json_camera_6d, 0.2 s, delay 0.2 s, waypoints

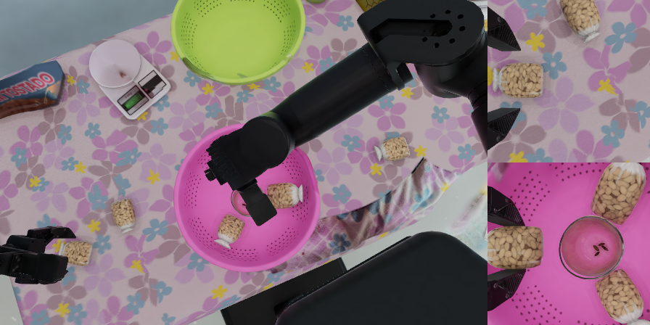R -42 3 855, -11 0 99, -84 53 -9, 57. L -426 219 861, 18 20 96, -16 97 -17, 75. Camera 951, 0 -18 -98
{"right": {"position": [-0.042, 0.003, 0.855], "rotation": [0.527, 0.848, 0.060, -0.843, 0.530, -0.094], "gripper": 0.057}, "left": {"position": [-0.426, 0.219, 0.861], "rotation": [0.971, 0.120, -0.205, -0.157, 0.972, -0.174], "gripper": 0.075}}

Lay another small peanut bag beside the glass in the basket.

{"right": {"position": [-0.042, 0.007, 0.880], "rotation": [0.530, 0.846, 0.060, -0.840, 0.533, -0.098], "gripper": 0.044}, "left": {"position": [-0.426, 0.224, 0.876], "rotation": [0.972, 0.125, -0.200, -0.161, 0.971, -0.178], "gripper": 0.075}}
